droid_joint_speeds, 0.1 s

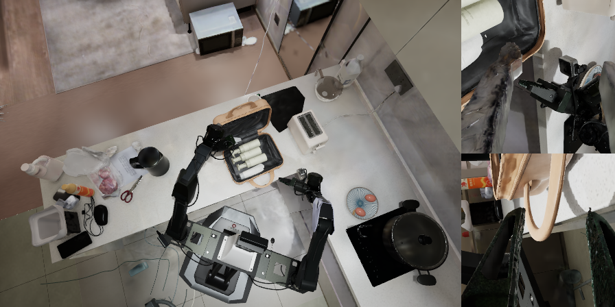R joints 10 140 -81 -12 67 37, 442 -96 72, 6 95 -30, -3 -30 -95, 32. L joints -6 116 -117 39 -26 -55, 497 199 290, 55 -52 -65, 37 -55 75, 47. Camera 118 85 1426, 27 10 -96, 34 -94 0

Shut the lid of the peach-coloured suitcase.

[0.00, 0.00, 0.00, 0.00, 0.00, 0.00, 0.68, 0.26, -0.13, 0.36, -0.83, -0.39, 0.91, 0.55]
